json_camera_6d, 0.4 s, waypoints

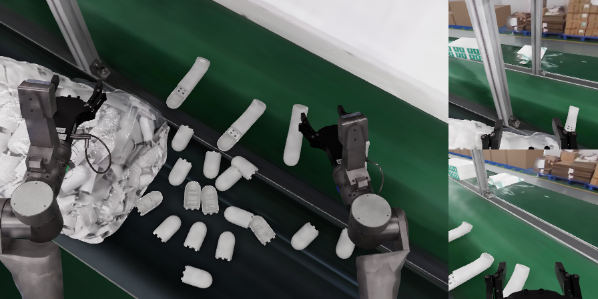R 200 -70 1068, -21 -75 63, 98 -20 8, 70. L -261 -115 929, 9 -80 60, 99 11 -1, 70. Camera 1086, 0 -39 -92
{"right": {"position": [0.200, -0.070, 1.068], "rotation": [-0.067, -0.627, -0.776, 0.976, -0.203, 0.080], "gripper": 0.070}, "left": {"position": [-0.261, -0.115, 0.929], "rotation": [0.053, -0.597, -0.801, 0.994, 0.106, -0.013], "gripper": 0.070}}

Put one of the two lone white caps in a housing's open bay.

{"right": {"position": [0.231, -0.060, 1.069], "rotation": [-0.068, -0.629, -0.774, 0.977, -0.200, 0.077], "gripper": 0.070}, "left": {"position": [-0.227, -0.105, 0.929], "rotation": [0.077, -0.617, -0.783, 0.987, 0.157, -0.026], "gripper": 0.052}}
